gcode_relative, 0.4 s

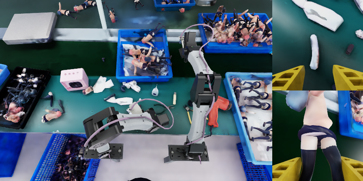R 608 -279 132, 66 -32 -68, 6 -88 48, 53. L 185 62 54, 54 38 -75, 61 -79 4, 40. Camera -96 46 890, 47 2 -88, 2 -100 -1

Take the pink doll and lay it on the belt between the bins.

T1 G91 G1 X26.2 Y-9.2 Z-66.6 A0.8 B0.2 C-2.0 S11.7
T2 G91 G1 X-0.1 Y-0.2 Z0.1 A-0.1 B0.3 C0.0 S40.3
